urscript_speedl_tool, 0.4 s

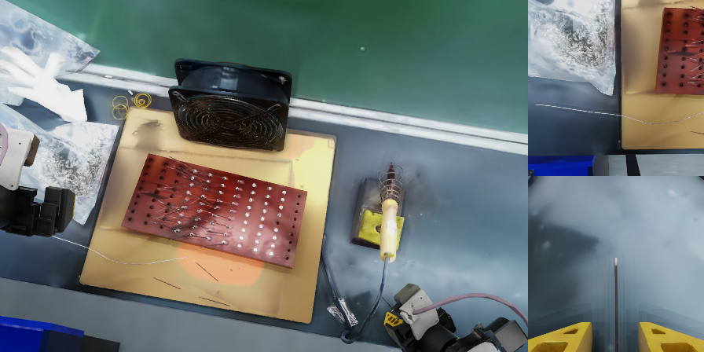R 243 1089 107, -47 68 56, 77 1 64, 22. L -336 795 242, 7 90 44, 98 1 -18, 94. Camera 1102, 0 95 32, 100 0 0

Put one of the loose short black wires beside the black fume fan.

speedl(in_tool([0.000, 0.002, 0.000, 0.00, 0.01, 0.00]), a=5) # right
rq_move(255) # right
speedl(in_tool([0.000, 0.000, 0.000, 0.00, 0.00, 0.00]), a=5) # left
rq_move(0) # left
